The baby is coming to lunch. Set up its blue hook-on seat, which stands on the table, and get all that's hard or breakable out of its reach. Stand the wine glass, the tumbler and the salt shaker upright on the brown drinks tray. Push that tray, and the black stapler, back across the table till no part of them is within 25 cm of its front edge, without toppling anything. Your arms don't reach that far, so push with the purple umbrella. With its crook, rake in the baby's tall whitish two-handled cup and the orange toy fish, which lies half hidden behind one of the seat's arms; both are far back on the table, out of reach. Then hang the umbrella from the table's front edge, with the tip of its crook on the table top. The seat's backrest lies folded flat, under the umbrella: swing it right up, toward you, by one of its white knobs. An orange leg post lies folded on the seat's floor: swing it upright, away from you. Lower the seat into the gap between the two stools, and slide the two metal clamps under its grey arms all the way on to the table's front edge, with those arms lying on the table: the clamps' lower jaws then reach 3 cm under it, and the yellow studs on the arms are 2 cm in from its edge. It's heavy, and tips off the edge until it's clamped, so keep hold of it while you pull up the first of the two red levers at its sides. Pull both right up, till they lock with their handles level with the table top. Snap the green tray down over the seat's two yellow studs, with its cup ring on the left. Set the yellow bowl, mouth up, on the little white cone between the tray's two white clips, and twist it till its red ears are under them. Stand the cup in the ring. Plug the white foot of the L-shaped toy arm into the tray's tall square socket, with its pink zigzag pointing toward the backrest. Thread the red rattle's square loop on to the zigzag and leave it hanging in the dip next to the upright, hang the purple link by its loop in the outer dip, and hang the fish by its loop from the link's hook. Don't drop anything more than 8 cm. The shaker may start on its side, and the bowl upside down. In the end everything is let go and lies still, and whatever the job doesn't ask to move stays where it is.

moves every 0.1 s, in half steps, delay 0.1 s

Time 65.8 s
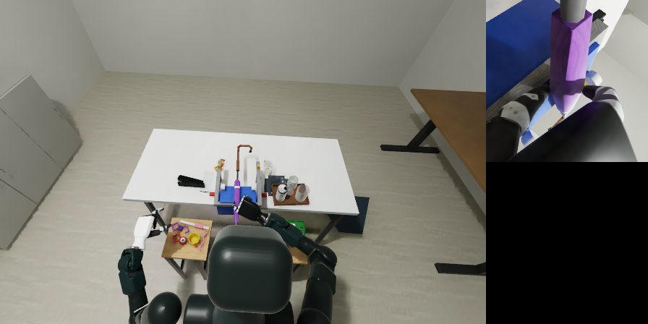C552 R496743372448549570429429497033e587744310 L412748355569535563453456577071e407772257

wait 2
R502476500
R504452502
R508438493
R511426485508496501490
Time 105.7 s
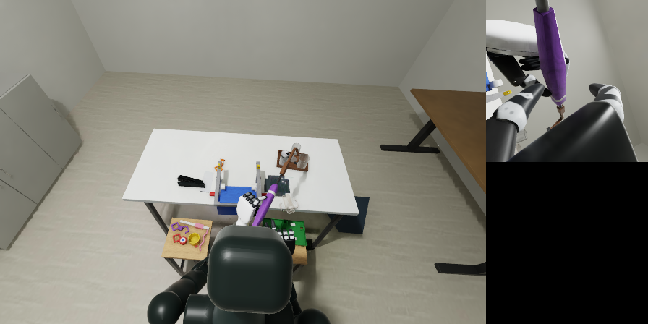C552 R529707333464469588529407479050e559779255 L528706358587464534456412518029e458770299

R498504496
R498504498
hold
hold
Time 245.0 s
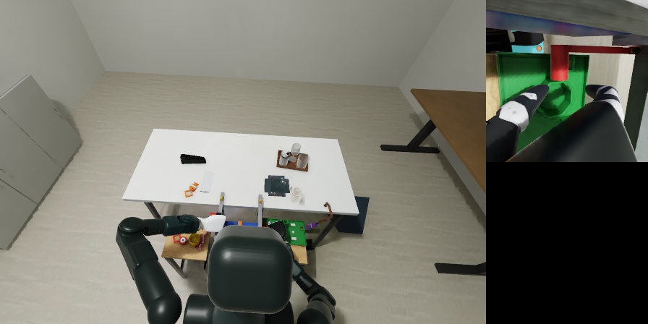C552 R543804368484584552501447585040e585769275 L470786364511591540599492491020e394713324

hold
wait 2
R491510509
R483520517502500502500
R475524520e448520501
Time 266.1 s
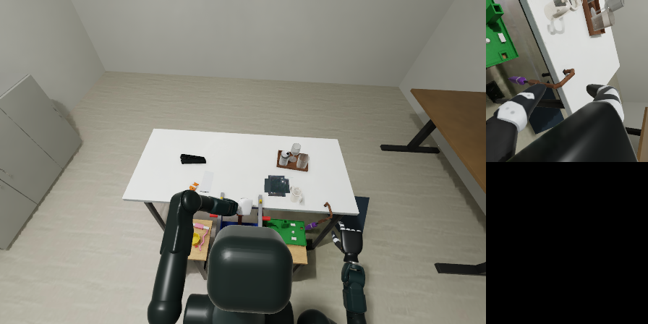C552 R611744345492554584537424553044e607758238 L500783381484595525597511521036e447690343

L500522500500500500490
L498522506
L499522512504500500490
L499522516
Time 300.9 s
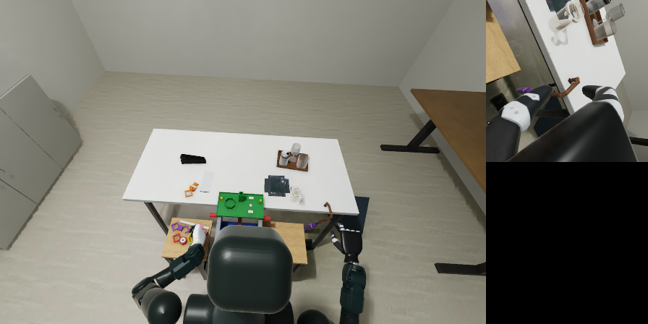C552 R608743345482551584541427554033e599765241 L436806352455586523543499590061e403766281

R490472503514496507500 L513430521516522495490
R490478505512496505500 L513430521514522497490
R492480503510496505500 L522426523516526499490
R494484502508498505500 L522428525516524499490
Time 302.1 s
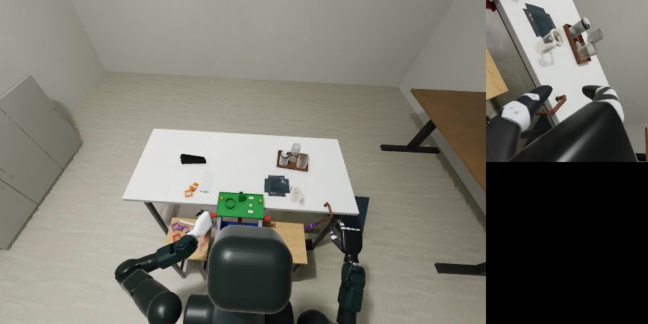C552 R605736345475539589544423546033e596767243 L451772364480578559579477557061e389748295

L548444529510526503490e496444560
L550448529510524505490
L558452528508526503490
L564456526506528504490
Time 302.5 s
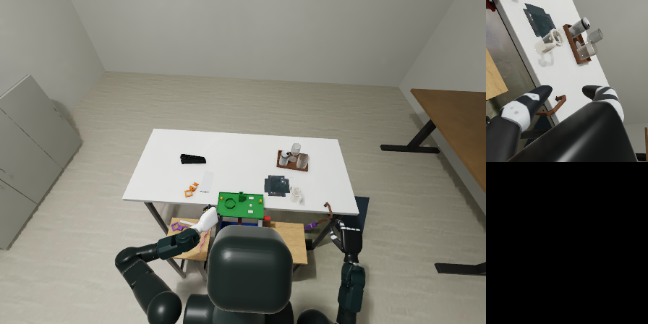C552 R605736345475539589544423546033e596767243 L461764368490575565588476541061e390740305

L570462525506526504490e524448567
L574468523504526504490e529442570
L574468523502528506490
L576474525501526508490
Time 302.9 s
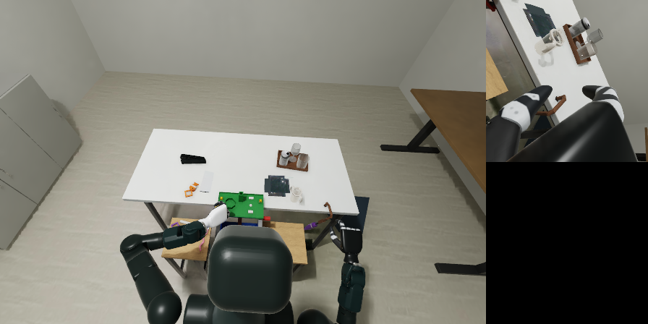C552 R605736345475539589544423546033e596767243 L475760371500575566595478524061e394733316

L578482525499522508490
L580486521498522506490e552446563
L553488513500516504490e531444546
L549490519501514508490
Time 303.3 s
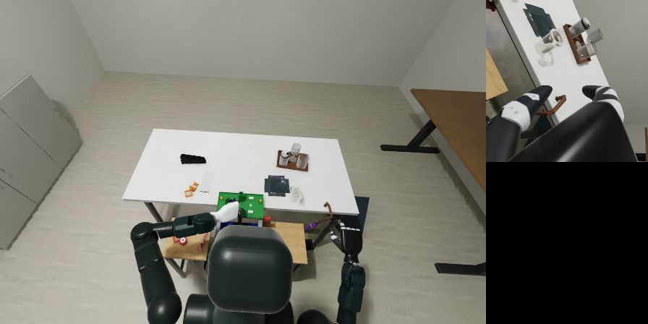C552 R605736345475539589544423546033e596767243 L489759374508577563598483510061e403726326

L561500520495516510490
L578504521493520511490
L553498515496512506490e547452537
L545502521496508506490e548446535
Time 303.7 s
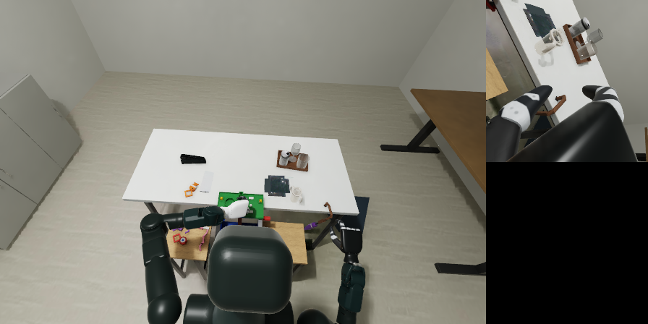C552 R605736345475539589544423546033e596767243 L500760377510581558599487500061e412721333

L544506527497508510490
L546506531497506510490
L541504521497508508490e556458524
L531502516498506506490e545454521
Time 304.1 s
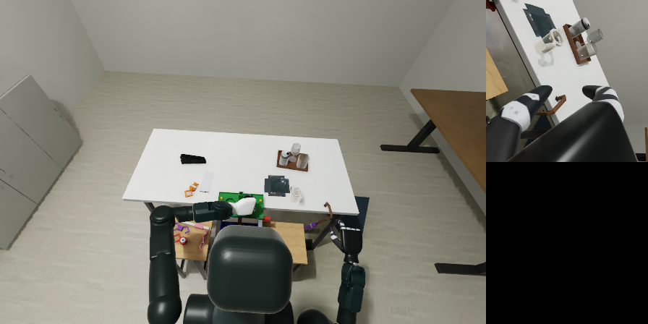C552 R605736345475539589544423546033e596767243 L507763380509584553600492496061e422714338

L519498521501502508490
L515498521500500506490
L515498519
L513500513500500504490e529464510
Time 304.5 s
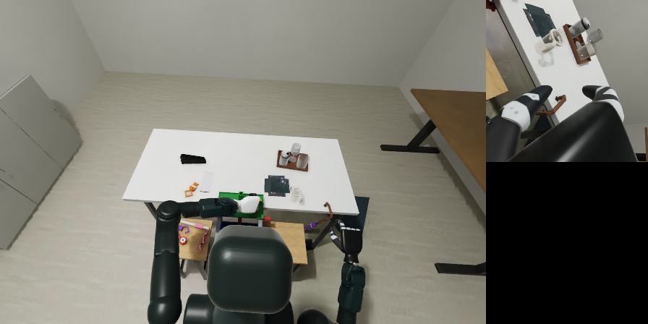C552 R605736345475539589544423546033e596767243 L511765384506585552600495495061e428709341

L511500511498500506490e529458510
L509494517503502508490
L511494519
L509494511
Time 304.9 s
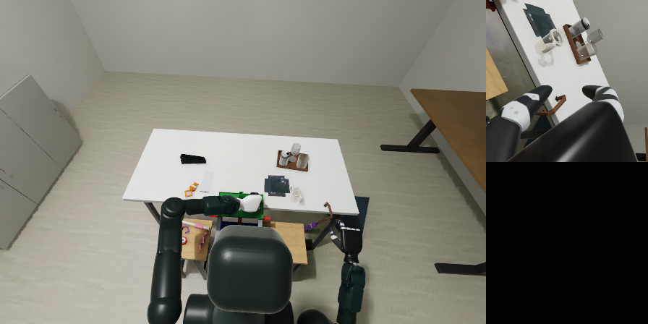C552 R605736345475539589544423546033e596767243 L513766386504586551600498495061e433705342

L504496504e512478503
L502494502e508476503
L500492504
L502492502
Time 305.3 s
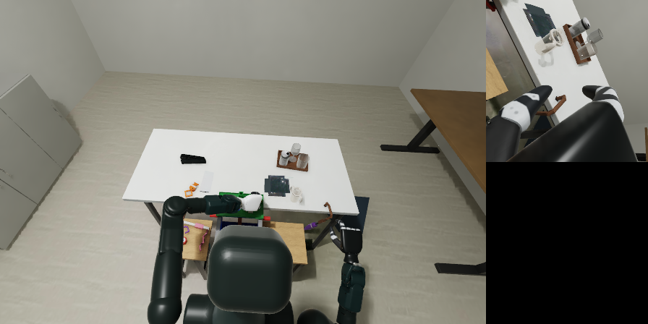C552 R605736345475539589544423546033e596767243 L513767387503586550600499495061e434703343

L502492502
L500496500
hold
hold
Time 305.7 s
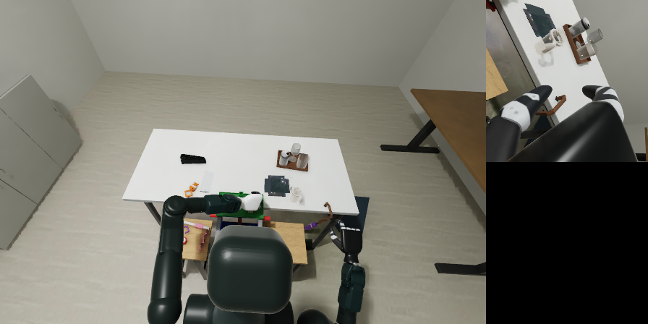C552 R605736345475539589544423546033e596767243 L513766387503586551600499495061e435702343

hold
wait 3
L500508506500502502490
L501514512500504504490
L499518512
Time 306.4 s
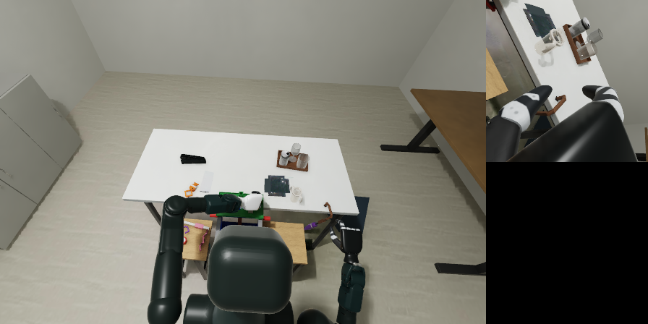C552 R605736345475539589544423546033e596767243 L514766387504586551600498494061e435702343

L499520510
L499520508e516494501
L501518508e516492503
L496518506
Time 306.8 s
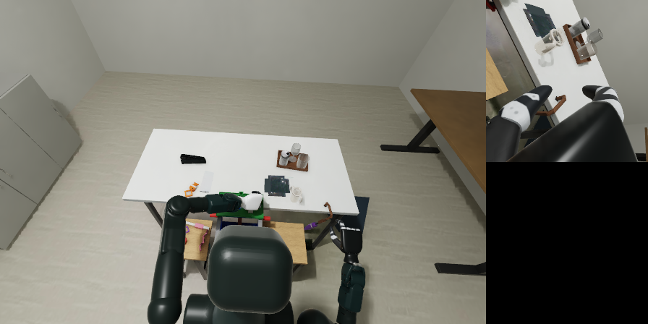C552 R605736345475539589544423546033e596767243 L513769389504586551600500493061e437703343

L500512504
L500516500
L500512498
L498508500
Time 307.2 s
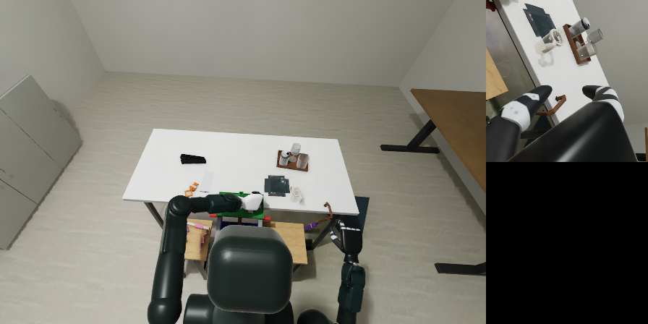C552 R605736345475539589544423546033e596767243 L514770390503586551600500493061e438702343

L498506500
L498506500
L498506500
L498506500
L498506500
L498506500
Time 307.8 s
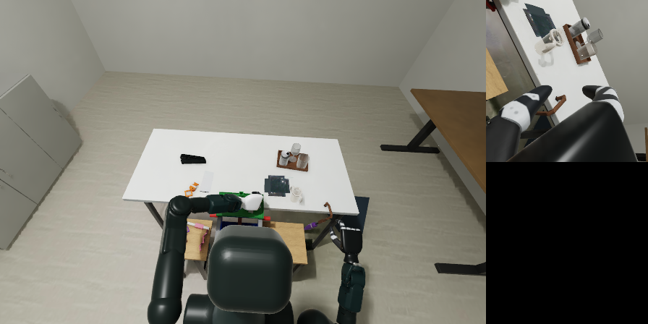C552 R605736345475539589544423546034e596767243 L514770390504586551600500493061e439703343

L498506500
L498504500
L498504500
L498506500
L498506500
L500504498498490500490
L500504496498480500490
L502504496498474500490
L502502496498472500490
L502502494498470500490
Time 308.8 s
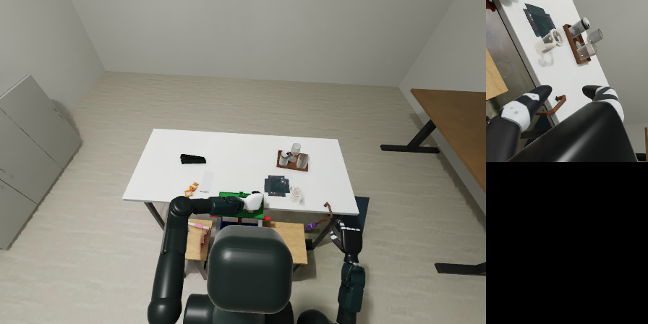C552 R605736345475539589544423546034e596767243 L514770390496586551600500507061e440704343

L504504494498470498490
L504504494498472500490
L502504494498472500490
L500504496500470500490
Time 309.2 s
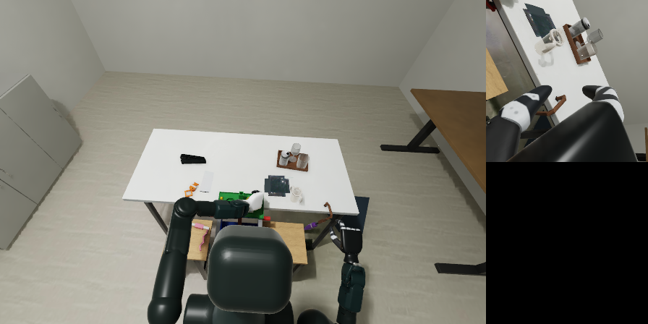C552 R605736345475539589544423546034e596767243 L514770390486586549596500528061e444706343

L500504498498470500490
L500502498498470500490
L500502498500470500490e526534494
L498502500500470500490e526540492
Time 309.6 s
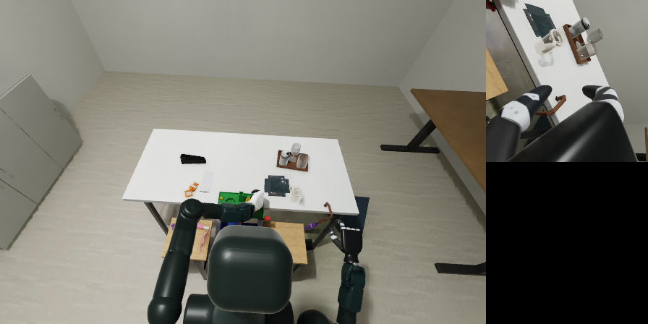C552 R605736345475539589544423546034e596767243 L514770390476586546588500547061e450709343

L500506498496468498490
L502504498496474498490
L500502498498480500490
L500502498500490500490e508526493
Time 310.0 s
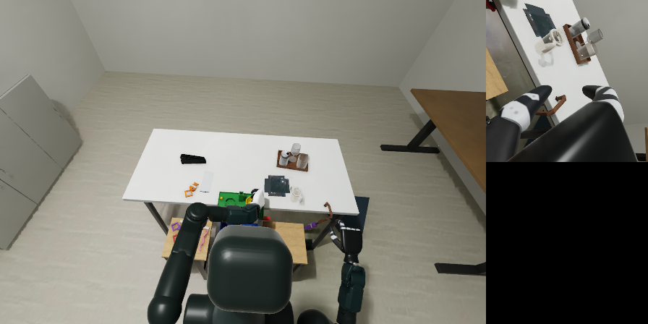C552 R605736345475539589544423546034e596767243 L514770390468586540577499563061e455714342

Le500524494
L498506498
L498504498
hold
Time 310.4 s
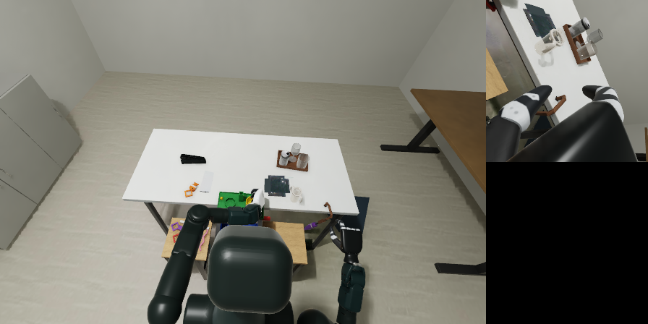C552 R605736345475539589544423546034e596767243 L514770390467586539575499566061e456716341

hold
L500502498498500500519
L500502498498500500519
L500502498498500500508
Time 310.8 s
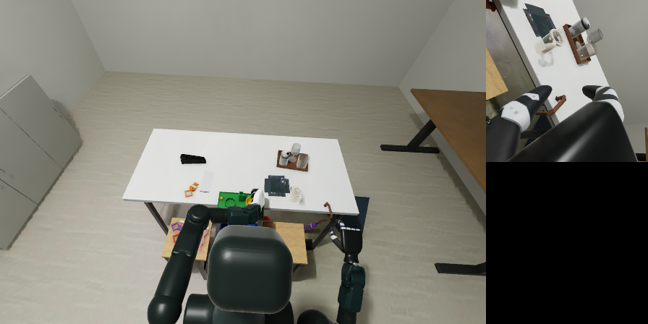C552 R605736345475539589544423546034e596767243 L514771390467586539575499566065e456716341

L500496502
L500494502
L500494502
L508478493
L517462487502502500500
L523450480
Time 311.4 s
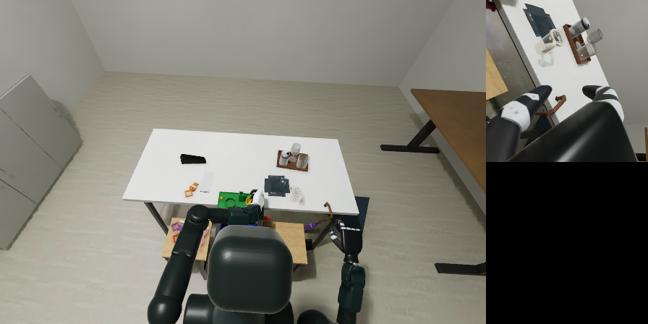C552 R605736345475539589544423546034e596767243 L513771389465586538575501567069e456716341

L527442476e512484501
L523450478e512490499
L523460482
L513476491
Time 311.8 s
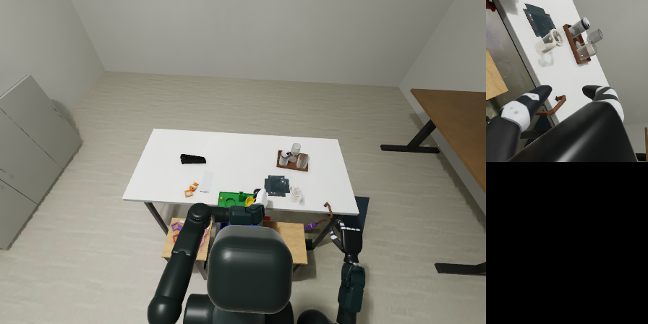C552 R605736345475539589544423546034e596767243 L516762385466586538575501566069e458713341

L508486497
L504496496
L502498496
L502498498
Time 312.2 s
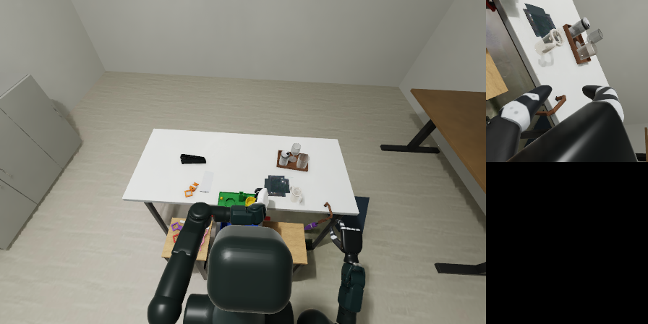C552 R605736345475539589544423546034e596767243 L517760384466586539575500566069e458712341

hold
hold
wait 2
R500500500500500500521 L474500498493498490500
R500498500500500500521 L448500495489498479500
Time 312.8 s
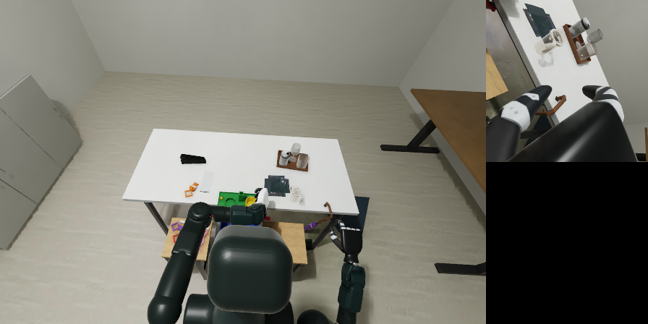C552 R605736345475539589544423546038e596767243 L518759384467586538576500565069e456712342

R500500500500500500511 L422498499488494473500
L410504496486490471500
L429504495488492475500e405544484
L431504492490492475500e410554476
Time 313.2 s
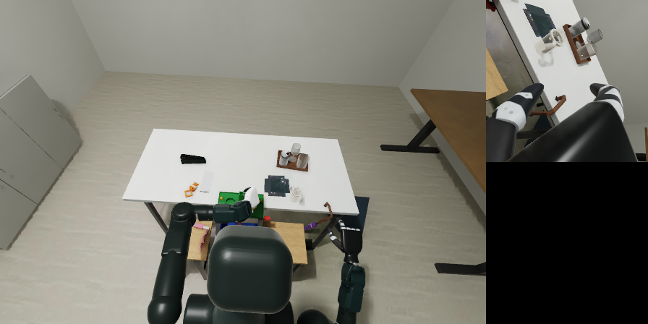C552 R605736345475539589544423546051e596767243 L506758382482593531573492568069e439715341

L427506487490490471500
L431508488492490476500
R493504516492496503500 L427508491493488478500
R484510533484494503500 L427506487494486474500e421560449
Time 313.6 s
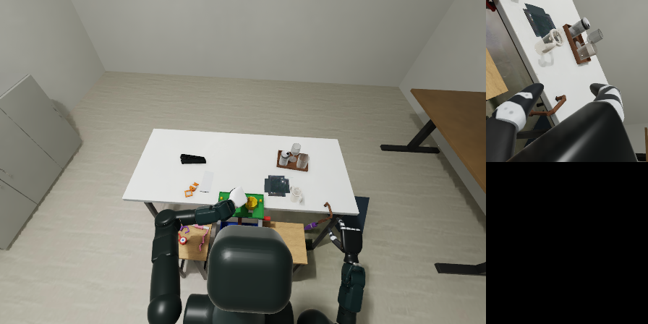C552 R605737346474539588544424547051e597767244 L494758380497597525568484572069e423723336

R486506535486494503500 L431506488494486476500e432566446
R483502545486492505500 L427514485494484476500
R480508557478492507500 L423514483496484474500
R478504558480492505500 L427512485497484478500
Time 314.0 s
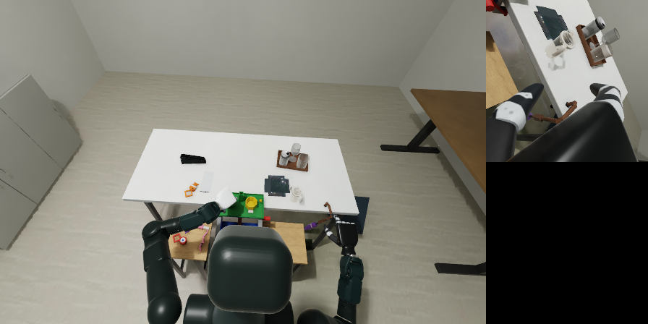C552 R601741353468549581545432559051e599765251 L483757377512597523558474577069e410732327

R480494559484490505500 L423512485497482480500e449558429
R480500561482490505500 L423510483497482478500e455566421
R480500559482492505500 L425516481497480478500
R480496559482492505500 L421518481499480480500
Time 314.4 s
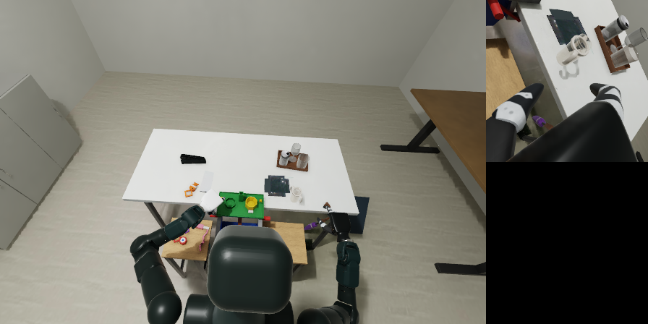C552 R597744363461559570543444571051e603762264 L470757375524594524545467583069e400741315

R478498562480490507500 L418514479499480482500
R480498561482492507500 L416514479499478482500e472548414
R480496561482492507500 L419514481501478484500e484556411
R476498562482490507500 L422516479501476482500
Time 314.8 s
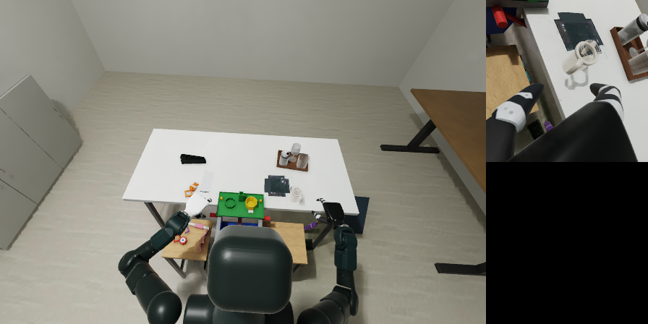C552 R592747374454567558540458581051e604756277 L455758372533590529529461587069e392746300

R478496562482490505500 L422516479501476482500
R474496564482490505500 L420514477501476484500
R472496566480490507500 L414514478501474484500e500538414
R470496562483490509500 L420514479503476486500e513544419
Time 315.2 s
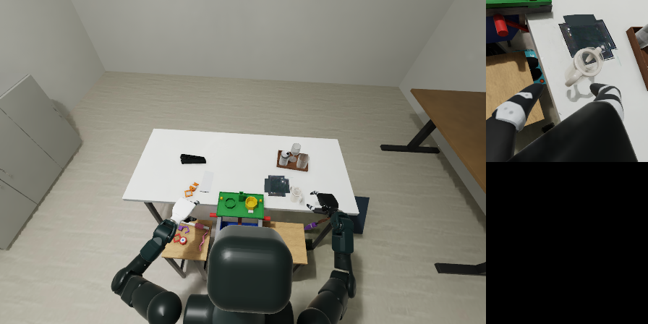C552 R588750385447573544537473589051e603750290 L442759369539585536511456589069e388752286

R470494562482490507500 L425516481503476484500
R470496560482490507500 L422516479503476484500
R468496562482488507500 L418516479503474486500e514526431
R479488541490492505500 L445516486499482492500e521526457
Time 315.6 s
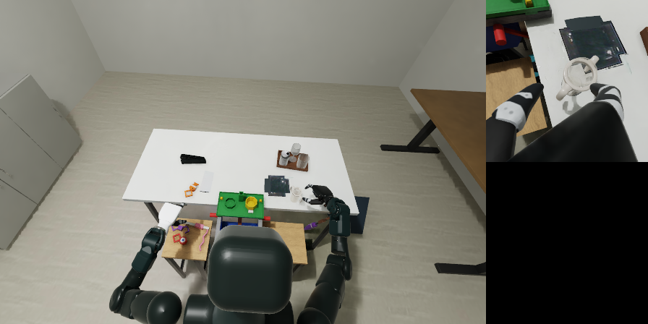C552 R584753395442576529532488594051e600741303 L428759366542578546493452588069e389758272

R482484531494496504500 L449514485501484492500
R482492529494494504500 L435510482505480490500
R484502531490494503500 L418510479505474488500
R485494523494496502500 L447514483501482492500e520516465
